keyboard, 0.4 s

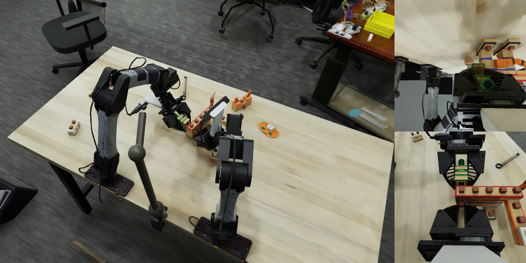R 4 978 780, -67 49 56, 64 -1 77, 13. L -51 978 825, 53 74 -42, 64 -2 77, 31. Camera 1064, 0 78 63, 100 0 0

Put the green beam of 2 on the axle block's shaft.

R> a3 r6 w2 i1 q1 j1 x13 L> d1 r3 s2 i1 l1 x31
